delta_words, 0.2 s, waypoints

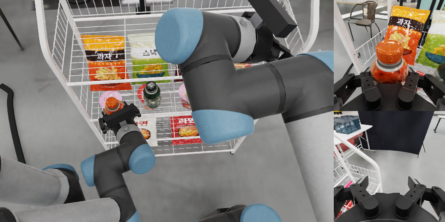R 241 443 352, 80 50 34, 39 -1 -92, 85. L -185 870 414, -42 48 78, 88 -1 48, 60. Camera 1238, 0 91 42, 100 0 0

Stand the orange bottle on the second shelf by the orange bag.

R up 17 near 2 cw 1 open 1 L left 24 down 7 away 40 cw 1 tipleft 1 close 40
